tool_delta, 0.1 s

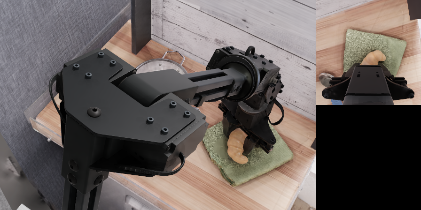R 124 575 324, 1 100 0, 63 -1 -78, 31. Camera 599, 0 83 55, 100 0 0

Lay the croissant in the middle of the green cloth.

R500500500500500500495
